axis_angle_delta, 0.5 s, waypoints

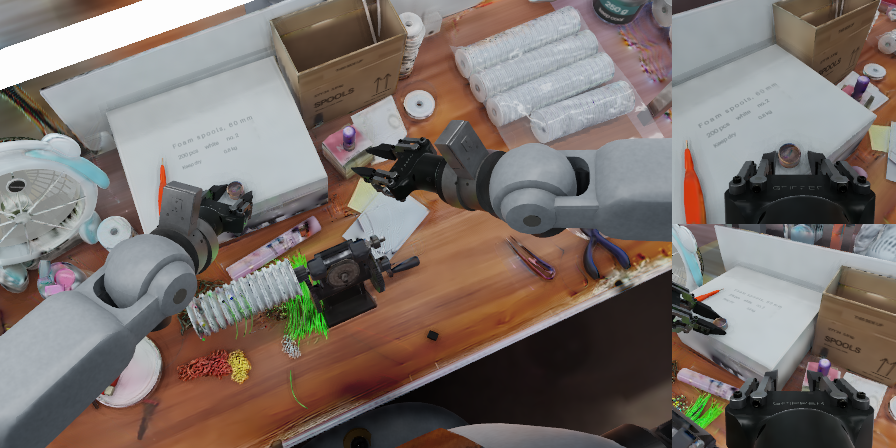R 478 -143 176, 66 38 -65, 51 -86 0, 35. L 532 45 123, 54 -45 -71, -64 -77 0, 39. Camera 118 60 1018, 32 -14 -94, -40 -92 0

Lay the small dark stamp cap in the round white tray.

right position: 0.0 0.0 0.0; gripper: 3.6
left position: 0.0 0.2 0.8; rotation: 0.22 -0.97 0.12 0.2; gripper: 0.0
